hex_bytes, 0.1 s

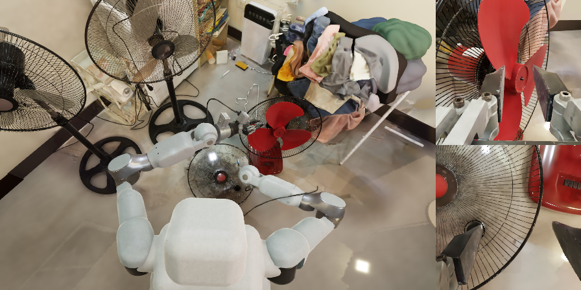R 190 1285 444, 12 93 36, 93 -23 28, 68. L 214 937 573, 86 32 40, 48 -21 -85, 27. Camera 1505, 1 90 44, 100 -1 0

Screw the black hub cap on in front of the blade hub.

7DA77C86D8247447BC53A7F77F67FE800800800BB5
